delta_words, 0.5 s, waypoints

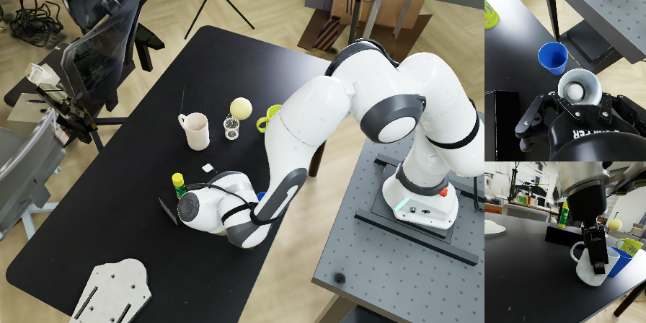R 28 1102 487, 46 86 24, 45 1 -89, 77. Camera 1156, 0 83 55, 100 0 0

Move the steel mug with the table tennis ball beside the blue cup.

R left 7 up 43 near 19 tipnear 18 ccw 5 tipleft 14 close 40
